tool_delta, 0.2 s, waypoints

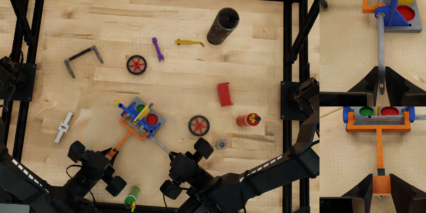R -147 706 -57, 45 71 54, 77 0 -64, 18. L 40 712 -64, -54 71 44, 64 1 77, 7. Camera 756, 0 99 12, 100 0 0

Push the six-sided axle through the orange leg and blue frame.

R500500500500500500482 L504500503500501500493
